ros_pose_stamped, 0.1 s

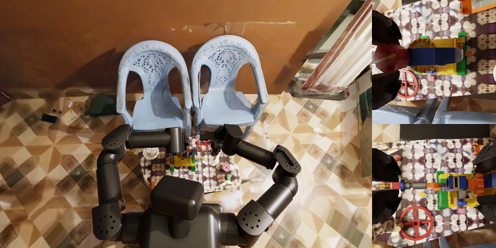R 409 -176 235, -10 18 -98, 100 1 -9, 13. L 407 -17 242, 7 -19 -98, 100 1 7, 42. Camera 35 -27 1405, 43 2 -90, 2 -100 -1
right_pose: {position: {x: 0.4095, y: -0.1761, z: 0.2355}, orientation: {x: -0.702, y: -0.705, z: -0.030, w: 0.097}}
right_gripper: {position: 0.0132}
left_pose: {position: {x: 0.4067, y: -0.0173, z: 0.2421}, orientation: {x: 0.703, y: 0.704, z: -0.041, w: 0.092}}
left_gripper: {position: 0.0415}

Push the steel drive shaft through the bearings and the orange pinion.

right_pose: {position: {x: 0.4094, y: -0.1760, z: 0.2354}, orientation: {x: -0.702, y: -0.705, z: -0.030, w: 0.096}}
right_gripper: {position: 0.0000}
left_pose: {position: {x: 0.4031, y: -0.0179, z: 0.2419}, orientation: {x: 0.703, y: 0.704, z: -0.042, w: 0.091}}
left_gripper: {position: 0.0000}
